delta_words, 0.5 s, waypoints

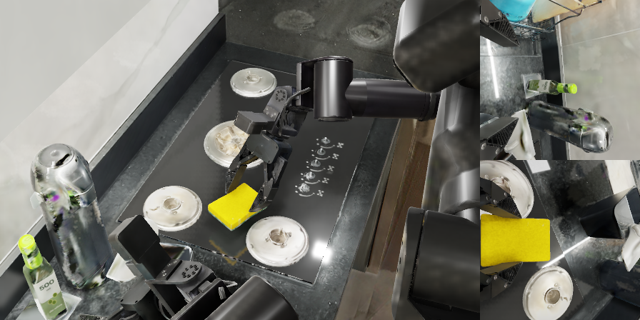R 4 954 877, -42 82 -39, -68 0 74, 69. L -210 781 525, -69 58 42, 52 0 85, 103. Camera 1019, 0 69 73, 100 0 0

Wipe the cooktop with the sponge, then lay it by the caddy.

R left 35 down 41 near 18 ccw 10 tipleft 1 close 11
